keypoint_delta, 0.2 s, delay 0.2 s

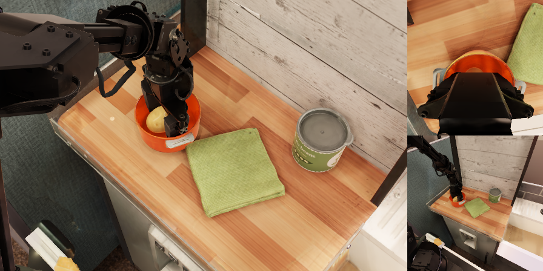R -49 589 390, 0 100 2, 52 2 -86, 42. Camera 618, 0 85 52, 100 0 0

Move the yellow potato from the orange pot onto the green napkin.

R500505498496501501501500494
